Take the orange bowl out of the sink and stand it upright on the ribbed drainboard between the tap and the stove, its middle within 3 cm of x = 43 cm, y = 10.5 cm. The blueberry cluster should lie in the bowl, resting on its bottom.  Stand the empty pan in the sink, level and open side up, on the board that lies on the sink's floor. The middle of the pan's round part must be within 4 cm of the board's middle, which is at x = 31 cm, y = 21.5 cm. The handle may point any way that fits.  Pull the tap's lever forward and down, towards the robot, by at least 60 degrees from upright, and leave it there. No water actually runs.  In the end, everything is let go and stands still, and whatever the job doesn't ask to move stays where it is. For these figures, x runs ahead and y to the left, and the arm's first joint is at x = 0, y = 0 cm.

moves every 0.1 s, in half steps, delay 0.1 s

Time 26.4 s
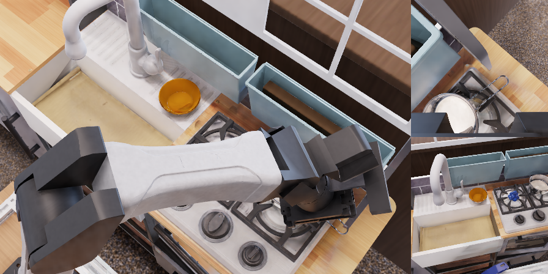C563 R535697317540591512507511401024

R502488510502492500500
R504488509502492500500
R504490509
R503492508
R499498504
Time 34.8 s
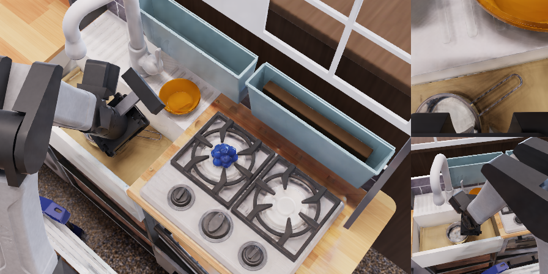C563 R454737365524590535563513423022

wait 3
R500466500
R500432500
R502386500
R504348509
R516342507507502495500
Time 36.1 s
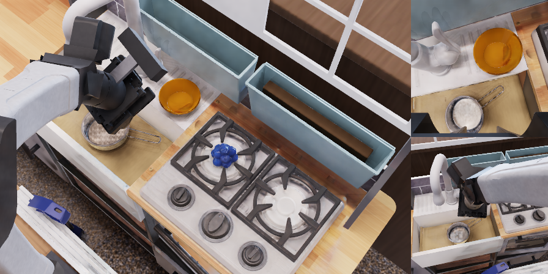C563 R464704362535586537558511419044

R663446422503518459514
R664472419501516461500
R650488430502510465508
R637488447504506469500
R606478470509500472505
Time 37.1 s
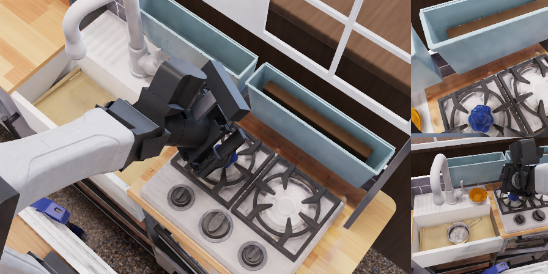C563 R504698344564570531545499410063

R502496500
R504496499
R502498500
R502498498
hold
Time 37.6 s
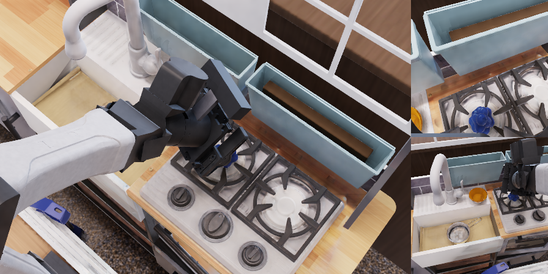C563 R504698345564570532546499411063

hold
R500494500
R500494502
R500494502
R511514506
R520534511
R522548510
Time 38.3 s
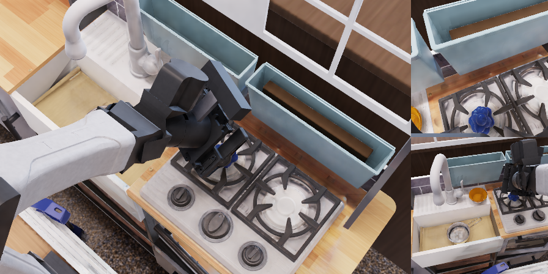C563 R505699345564569534546500411063

R518564507
R509560504
R507548507
R507528507
R505516505
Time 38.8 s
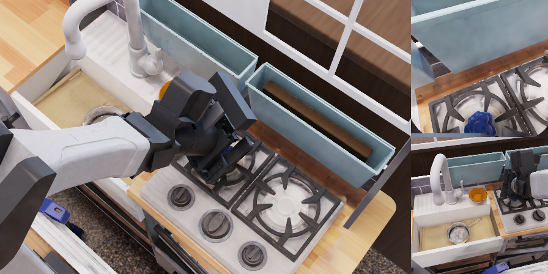C563 R507708345564570533546499411063

R505512503500500500493
R502512502500500500493
R500514500498500502487
R498516498496500503487
R497516496496500503487
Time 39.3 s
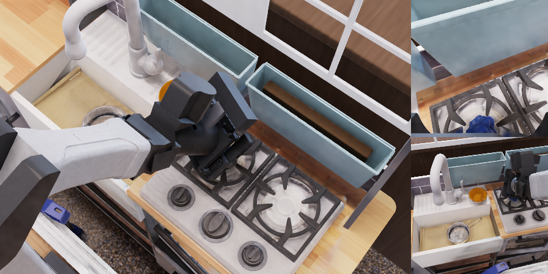C563 R507707346565568534546500411042

R497514496496500503487
R497514496496500503487
R497512494496500503487
R495512493494500503487
R495512493494500503493
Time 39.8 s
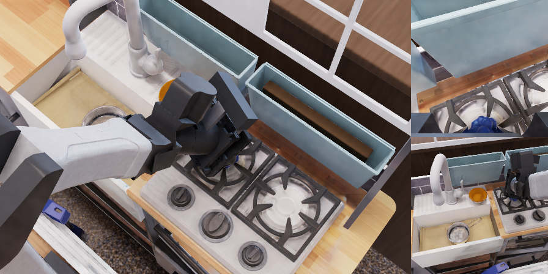C563 R508708347565568535547501412038

R495512493494500503493
R493484495496500503493
R492456499
R487438506
R484424515
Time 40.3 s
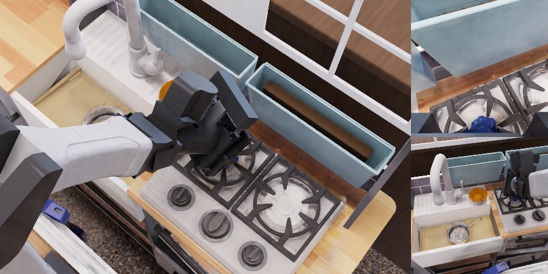C563 R508707347563570534547500412038

R487430508
R492442510
R497454507506504497490
R499460506506504497490
R502456512507504495490
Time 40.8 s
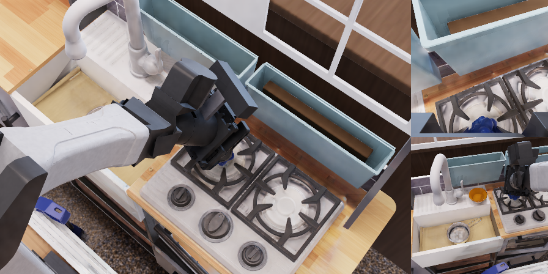C563 R505704346561573530547497412036

R507452517511504492490
R507454517511502492490
R506466513509502492490
R503486506
hold
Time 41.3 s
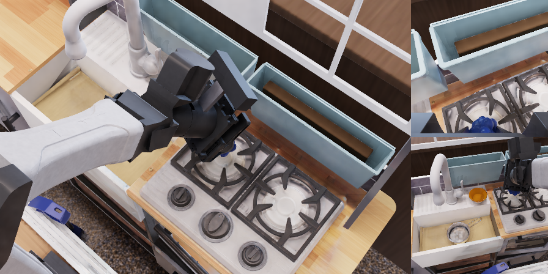C563 R506697348565569533546499411036

R498508498
R498508498
R498508498
R498508498
R500506498
R498508498
R498506498
R498506498
R500506498
R478504526500484500490
R457500553502470498490
R426500597503454495490
R409500626503444495490
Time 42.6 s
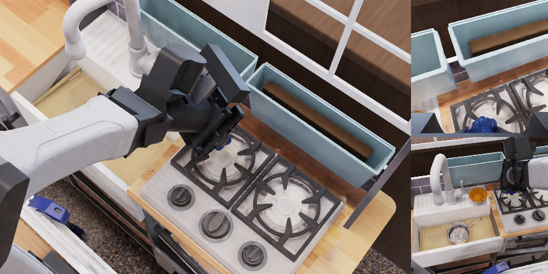C563 R501697355562568539554499416036

R414504630503448495490
R431500624505458495490
R463502598509472494490
R483508576511482494490
R500526547509490496490
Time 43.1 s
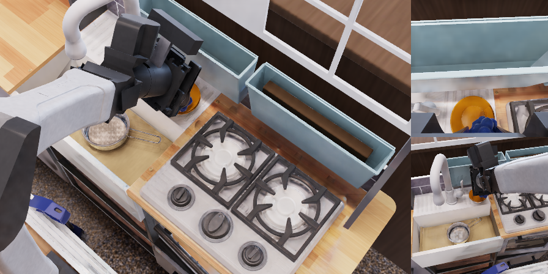C563 R486702374550568554574499433036

R505538530506494497490
R506540521506496497490
R503542514504496497490
R502528510
R502512510
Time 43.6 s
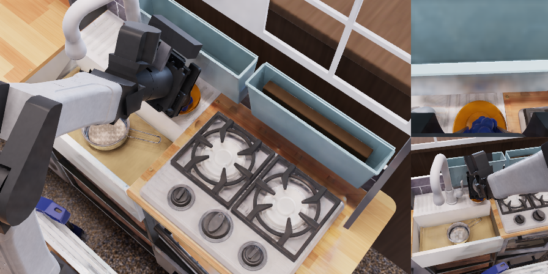C563 R486710376550567555575499433036

R501500508
R501498508
R501502504502496498514
R498502502500496500513
R498504500500496500511
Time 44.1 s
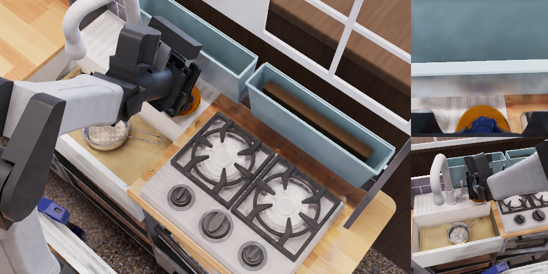C563 R487709378550565557575500434052

R498504500
R500504498
R500504498
R500504498
hold
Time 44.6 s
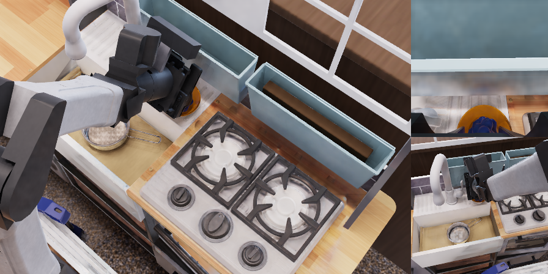C563 R486710378549565558576500435048

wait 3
R502474500
R502448502
R491430494
R480408493
R458400506520500500500
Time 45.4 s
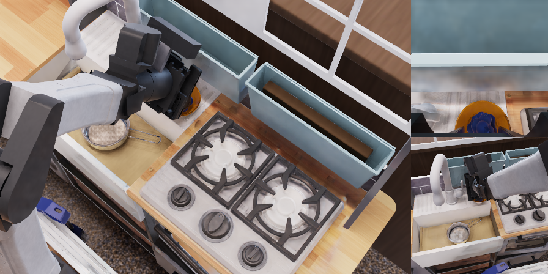C563 R485707376548568556576499435048

R438408517531500502500
R424426528542500507500
R418442529547500512500
R445456534543504511494
R473454543538506507494
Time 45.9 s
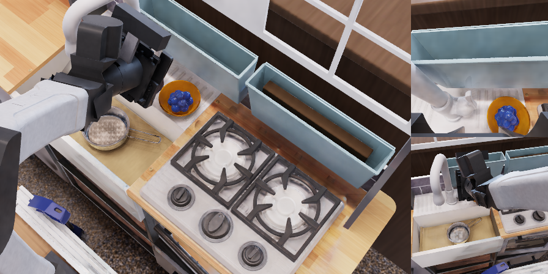C563 R471698379543558569579512440045

R509456551531506504492
R530466553523506502500
R536486550514504501495
R540490550511504502500
R539488546512504500500
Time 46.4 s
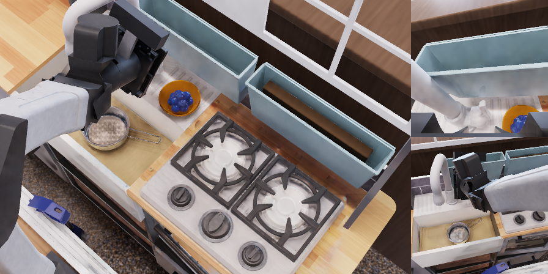C563 R473698386543553573578519440036

R537484546512502500500
R525478538512500498500
R517472527510500498500
R512468520510500498500
R509468519510500498500
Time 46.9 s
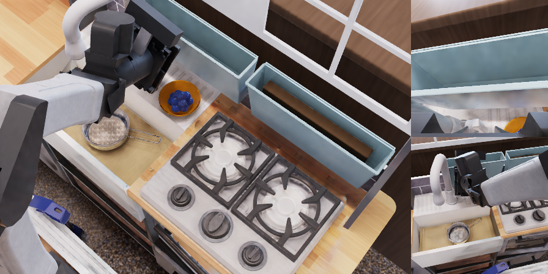C563 R476700389543553573577520440036

R511468518509502496500
R511470516508502497500
R511472514508502497500
R508482509
R504492501
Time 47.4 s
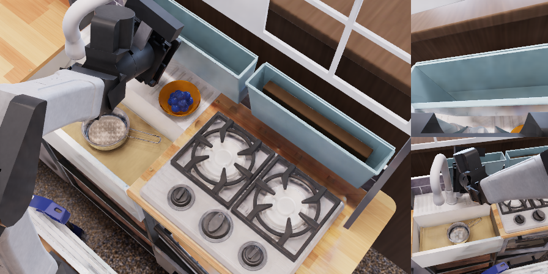C563 R477696392544549575577522440036

hold
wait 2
R500500498500500500495
R500500498500500500495
R500500498500500500495
R500500498500500500495
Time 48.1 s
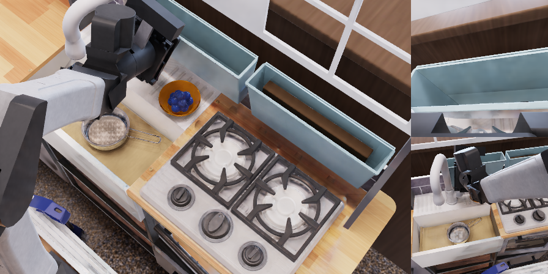C563 R477696392544549575577522440030

R500500498500500500495
R500500498500500500495
R500500498500500500495
R500500498500500500495
R498498500500500502495
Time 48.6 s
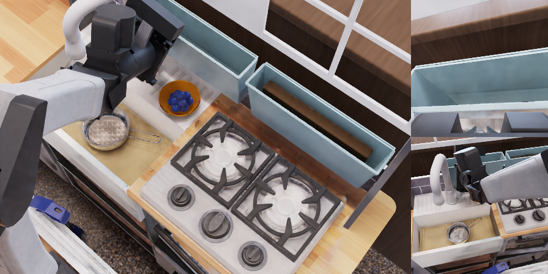C563 R478696392545549575577521440018

R498498500500500502495
R498500500500500502496
hold
hold
R490498490506502497507
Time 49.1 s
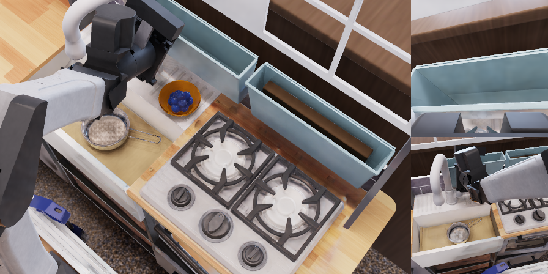C563 R478696392544549575578521440011

R482498479511504494500
R476500470514504489500
R475502462516508489500
R477508464516510487500
R477510465518510489500
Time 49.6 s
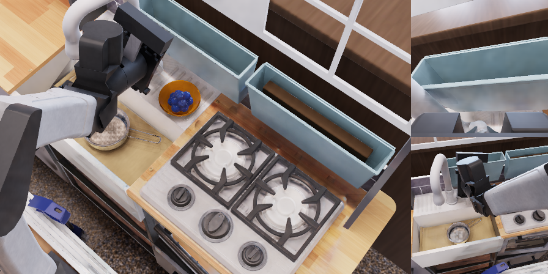C563 R474697388547540578579521442012

R480514469518510489500
R480518469520510488500
R487520476520512488500
R493520483524512485500
R497520486526512485500
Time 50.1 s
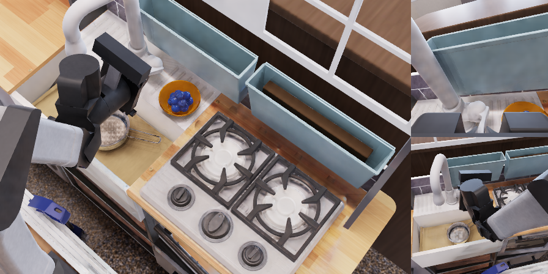C563 R470701383552529580578521442011

R495528485521512484500
R497524486514508489500
R500518488505506493500
R501512492
R501512492
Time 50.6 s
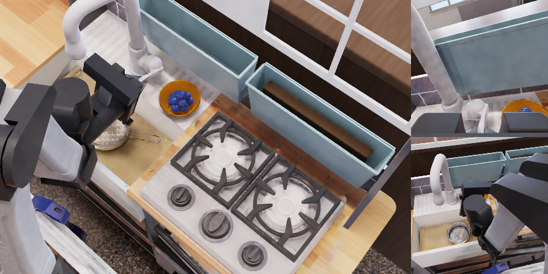C563 R469704382556518581578523442010

R501512492
R500512490
R501512492
R501512492
R501510492
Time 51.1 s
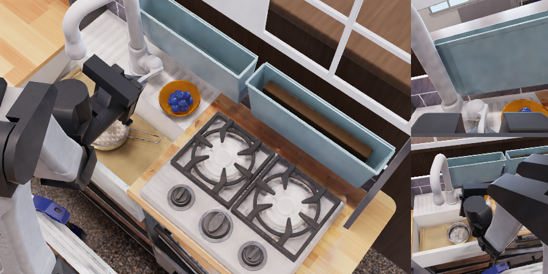C563 R469704382557516581577523441010

R501510492
R501510492
R501510492
R501510492
R501510492
R501510492
R501510492
R501510492
R501510492496502499524
R501510492496502499524
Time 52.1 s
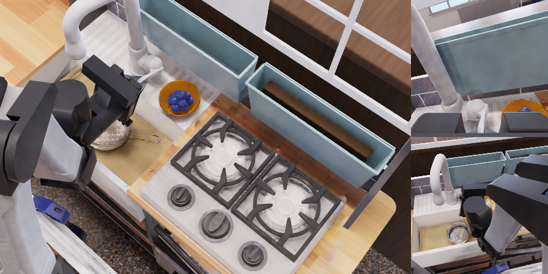C563 R469704381557516580577523441018

R499508496496500501516
R498498509
R496498511
R496498511
R496498511
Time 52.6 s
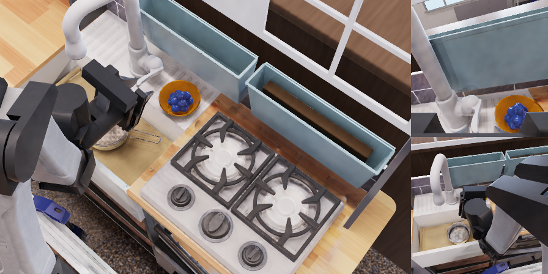C563 R470705380559518579576521439034

R498498509
R481494487
R467492465
R460476450
R465460443
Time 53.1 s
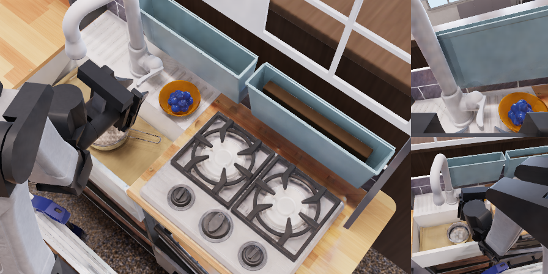C563 R465706377555520581579520442034

R483444452506506501500
R492444455504508501500
R498472466500508502500
R501498473496506501500
R504520479492506501500
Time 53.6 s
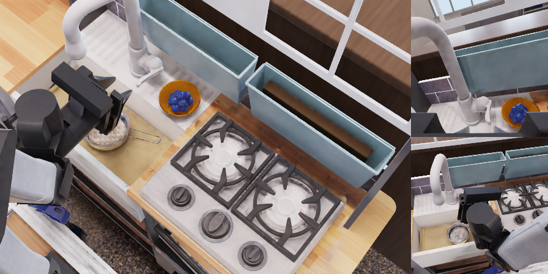C563 R462693373556514582579523443034

R504522479492506501500
R503518483494504501500
R503514483496504503500
R502510487
R501504494
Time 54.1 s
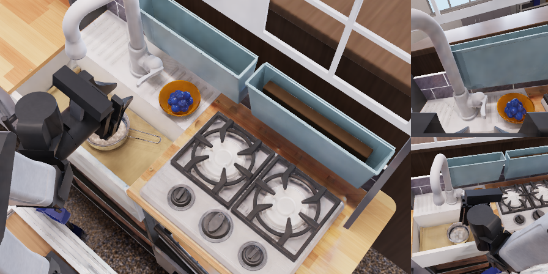C563 R462697370557518580578521440034

hold
R500494500
R500494502
R500496502
R500494502
R500494502
R500494502
R500496502
hold
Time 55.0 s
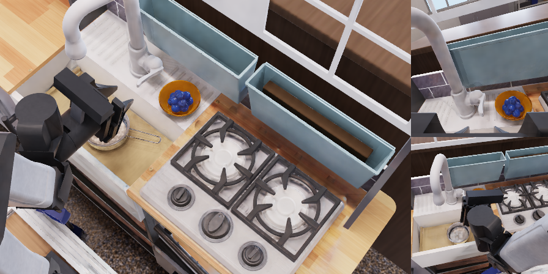C563 R462697370557518580577521440034

hold
hold
hold
hold
hold
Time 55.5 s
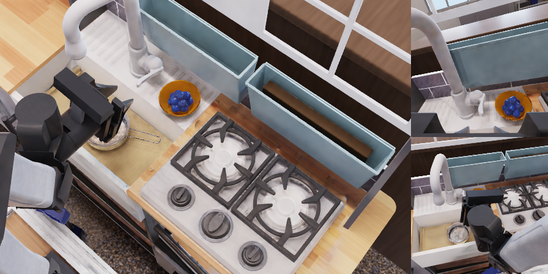C563 R462697370557518580577521440034

hold
hold
hold
hold
hold
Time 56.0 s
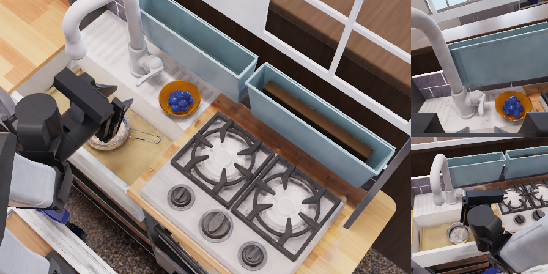C563 R462697370557518580577522440034

hold
hold
hold
hold
hold
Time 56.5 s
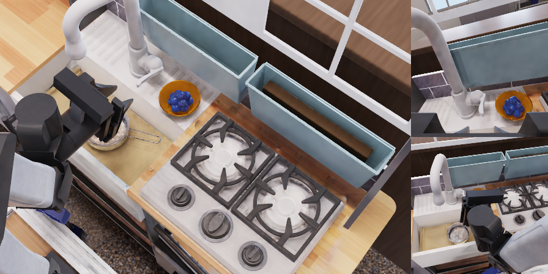C563 R462697370557518580577522440034

done
